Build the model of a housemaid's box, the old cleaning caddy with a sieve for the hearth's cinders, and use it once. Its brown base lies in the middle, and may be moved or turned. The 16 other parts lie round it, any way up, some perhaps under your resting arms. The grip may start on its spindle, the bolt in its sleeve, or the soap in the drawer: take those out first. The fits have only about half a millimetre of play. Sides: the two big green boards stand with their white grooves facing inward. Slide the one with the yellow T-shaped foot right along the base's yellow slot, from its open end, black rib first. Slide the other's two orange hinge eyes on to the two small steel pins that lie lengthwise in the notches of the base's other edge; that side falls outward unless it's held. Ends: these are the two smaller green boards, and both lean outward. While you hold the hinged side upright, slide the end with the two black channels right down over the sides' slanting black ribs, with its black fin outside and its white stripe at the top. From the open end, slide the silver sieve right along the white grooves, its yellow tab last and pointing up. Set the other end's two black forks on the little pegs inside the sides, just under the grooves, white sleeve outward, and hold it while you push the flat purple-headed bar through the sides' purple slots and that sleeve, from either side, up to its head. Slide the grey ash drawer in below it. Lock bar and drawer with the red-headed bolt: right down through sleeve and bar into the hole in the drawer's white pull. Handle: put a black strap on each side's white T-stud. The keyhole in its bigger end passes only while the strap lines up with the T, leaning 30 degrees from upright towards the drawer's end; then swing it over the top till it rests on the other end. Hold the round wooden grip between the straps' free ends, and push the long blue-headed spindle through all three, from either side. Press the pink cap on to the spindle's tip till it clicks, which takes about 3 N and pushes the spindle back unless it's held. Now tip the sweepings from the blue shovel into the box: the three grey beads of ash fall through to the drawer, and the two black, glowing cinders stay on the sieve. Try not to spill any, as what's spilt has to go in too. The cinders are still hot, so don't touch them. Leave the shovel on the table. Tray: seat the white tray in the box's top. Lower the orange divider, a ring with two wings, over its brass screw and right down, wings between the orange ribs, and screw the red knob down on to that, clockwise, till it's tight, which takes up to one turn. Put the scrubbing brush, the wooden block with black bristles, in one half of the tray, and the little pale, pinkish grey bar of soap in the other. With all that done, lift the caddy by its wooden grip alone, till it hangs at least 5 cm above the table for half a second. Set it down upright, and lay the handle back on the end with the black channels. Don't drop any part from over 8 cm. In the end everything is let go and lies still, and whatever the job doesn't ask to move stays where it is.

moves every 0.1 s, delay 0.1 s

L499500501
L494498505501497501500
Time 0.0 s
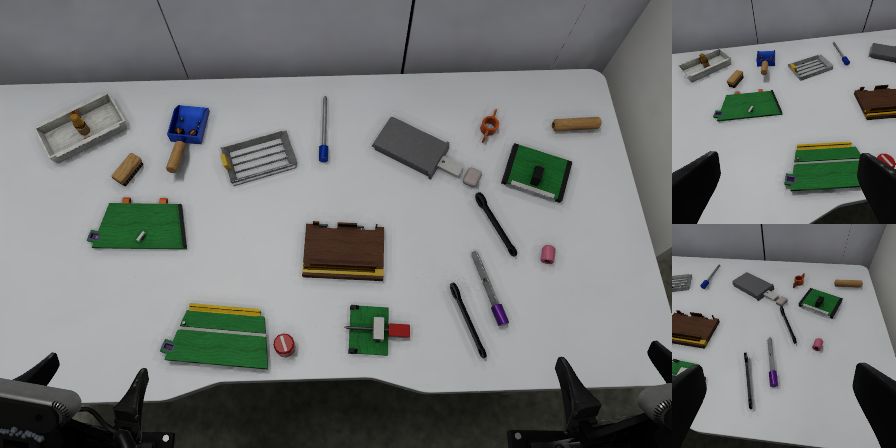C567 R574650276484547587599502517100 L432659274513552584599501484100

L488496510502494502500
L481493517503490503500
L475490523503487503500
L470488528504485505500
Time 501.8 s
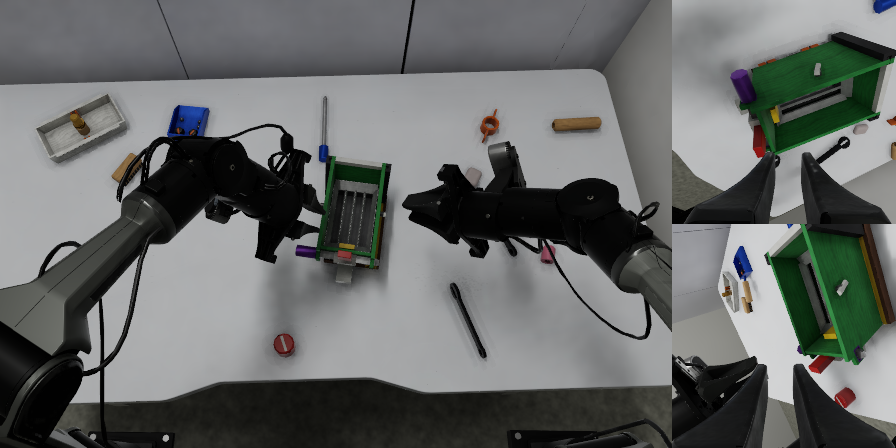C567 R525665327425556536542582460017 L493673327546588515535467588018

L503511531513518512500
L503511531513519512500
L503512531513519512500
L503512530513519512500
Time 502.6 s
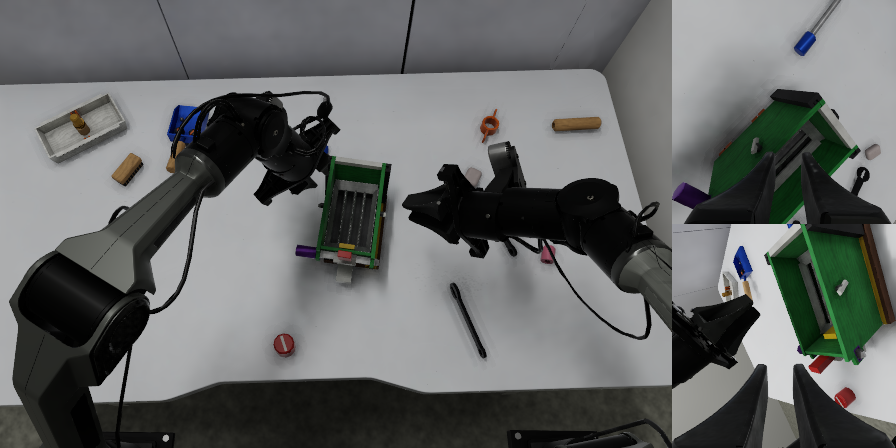C567 R525665327425556536542582460017 L493680348530592525572461558018

L504513529512519514500
L503512529511519514500
L503512529511518515500
L503512529511518515500
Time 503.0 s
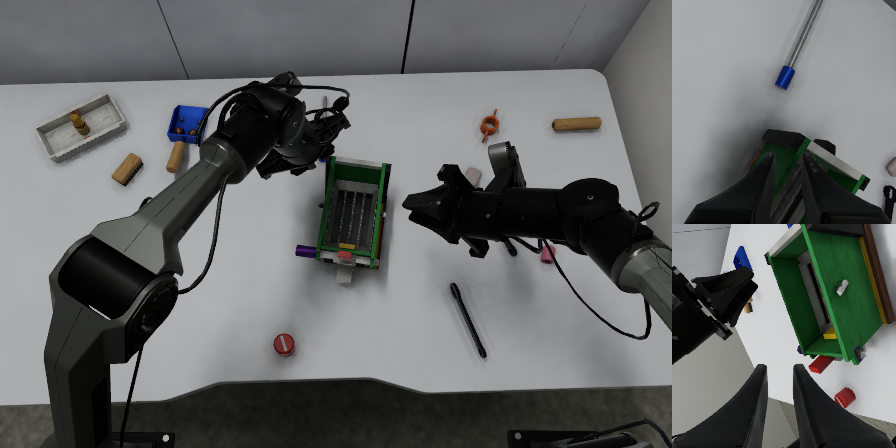C567 R525665327425556536542582460017 L493684358522592531586467538018

L503513528511518515500
L502513528510518515500
L502516530510518516500
L503518530510517516500
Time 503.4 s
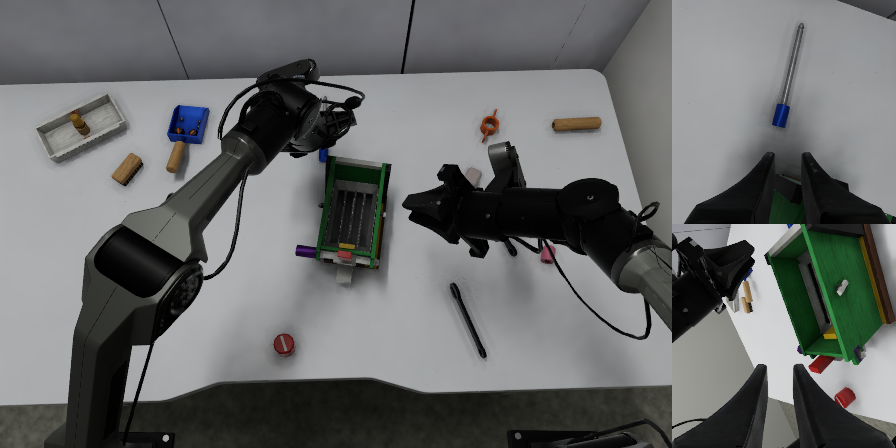C567 R525665327425556536542582460017 L493688368514591538596478518018

L503515521507512512500
L504516515504508507500
L505517511502505504500
L506517511502504502500
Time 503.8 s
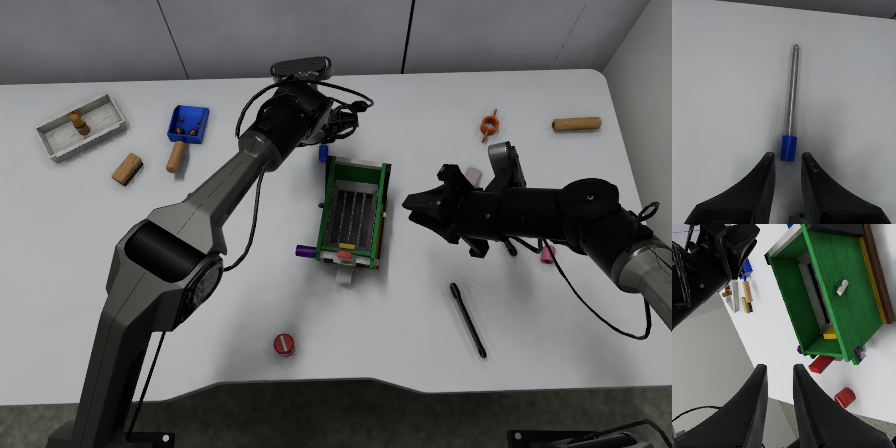C567 R525665327425556536542582460017 L492693375508590542599489506018

L504516510502503501500
L504513510502502501500
L504509510502502500500
L504507509503502500500
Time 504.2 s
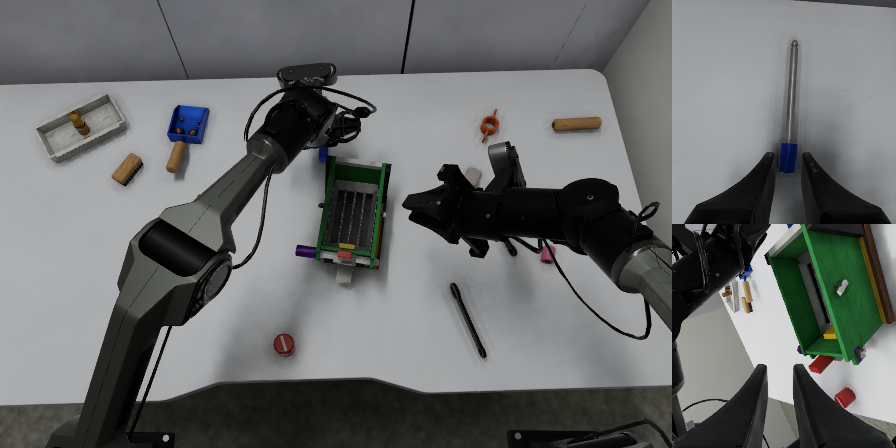C567 R525665327425556536542582460017 L493699377507590542599490504018

L503507508502502501500
L502507508
L502507508
L501505506
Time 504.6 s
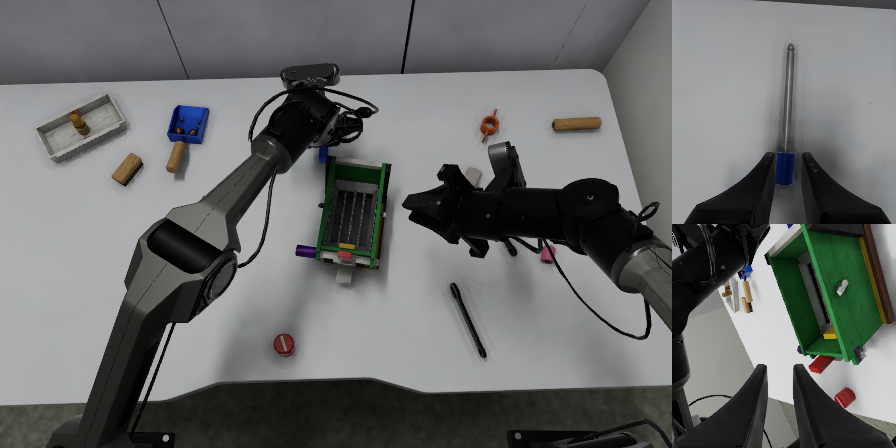C567 R525665327425556536542582460017 L494701379507590543599490503018

L501503504
L500502502
L500501502
L500501502
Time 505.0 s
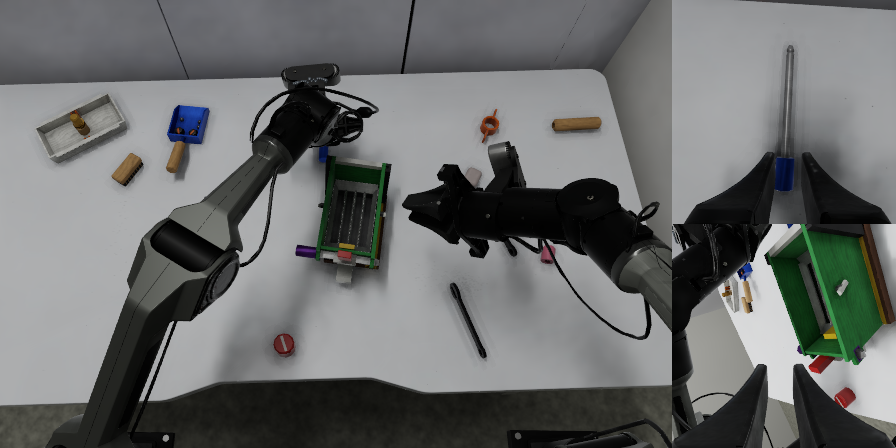C567 R525665327425556536542582460017 L494702380507590543599490503018

L500501502
L500501502
L500501502
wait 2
L501510506501502500500
L502517509
L502519511501503500500
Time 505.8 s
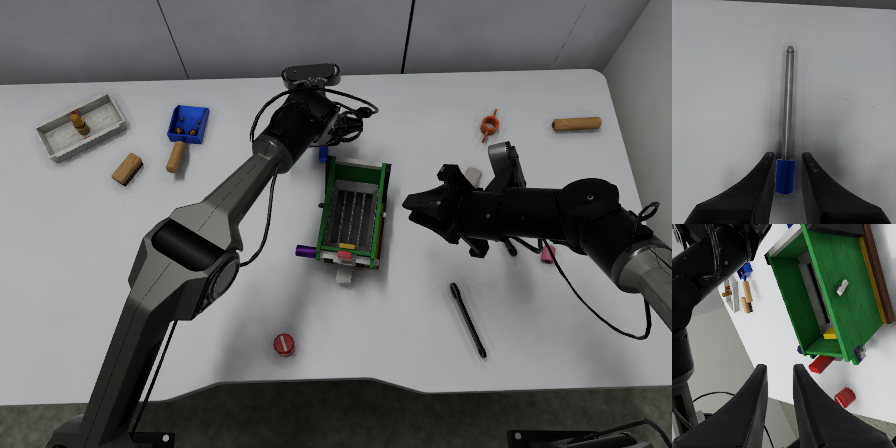C567 R525665327425556536542582460017 L494703381507590543600491502018

L502517510
L503513509
L504509508
L505508506
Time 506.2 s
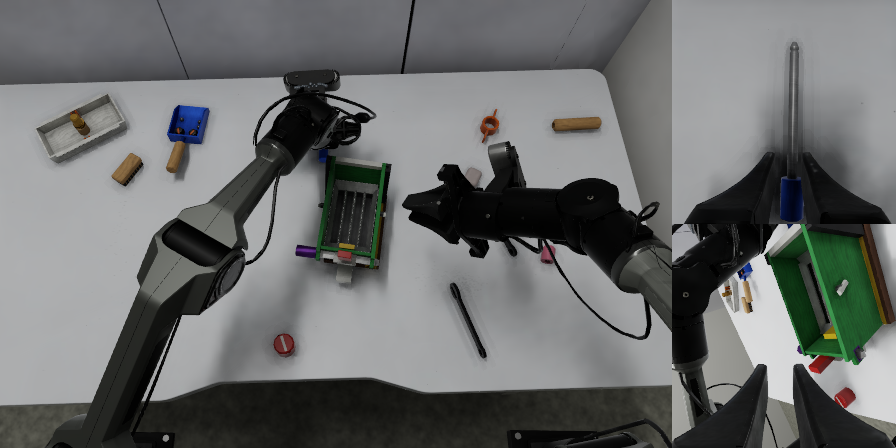C567 R525665327425556536542582460017 L493709383507590543600492501018

L505507505
L504506504
L504506503
L503507503
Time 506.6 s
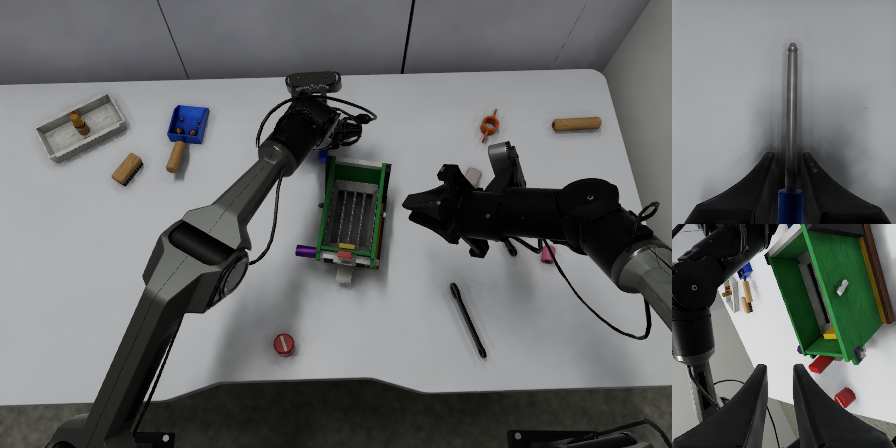C567 R525665327425556536542582460017 L494712384507590544600492500018

L503505503
L504503503
L504501502
L504501501
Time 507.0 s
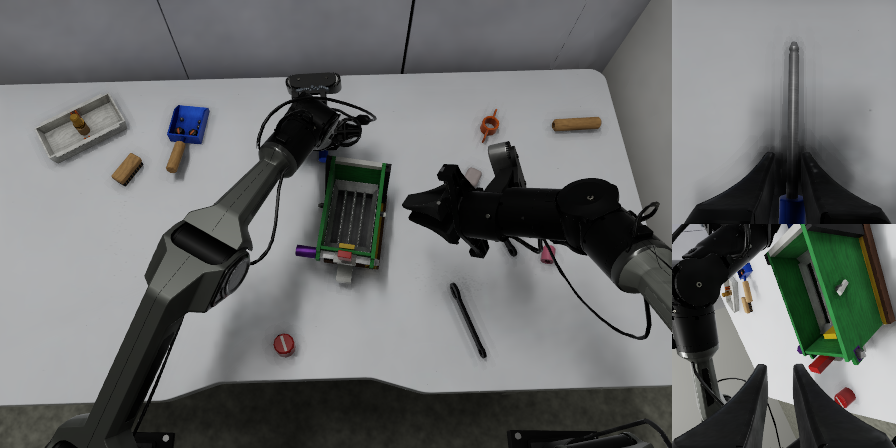C567 R525665327425556536542582460017 L494713385507590544600492500018

L503501500
L503501500
L503501500
L503501500
L503501500
L503501500
L502502500
